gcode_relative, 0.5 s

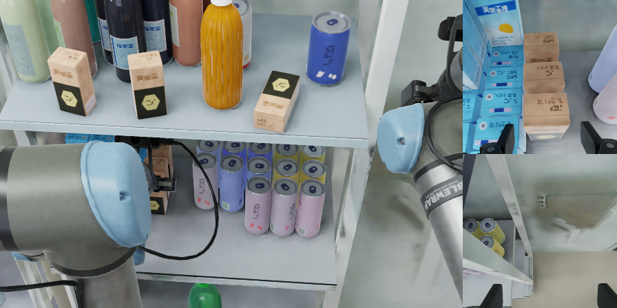R 375 -342 442, 50 -1 -87, -2 -100 0, 88. L 465 186 119, 63 -2 -78, -2 -100 0, 67. Camera -419 -55 1145, 69 5 -72, 7 -100 0

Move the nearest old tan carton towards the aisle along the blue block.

T2 G91 G1 X14.9 Y-0.4 Z-9.6 A0.1 B0.9 C0.1 S66.2
